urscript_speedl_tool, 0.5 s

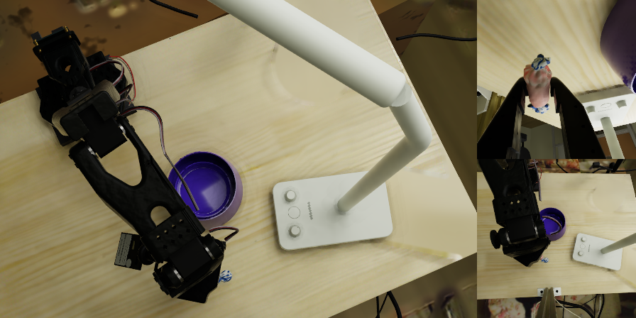R -41 804 36, 0 100 -1, 22 1 98, 13. Camera 850, 0 98 19, 100 0 0

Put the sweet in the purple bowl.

speedl(in_tool([0.028, 0.107, -0.044, 0.01, -0.03, 0.05]), a=5)
rq_move(255)
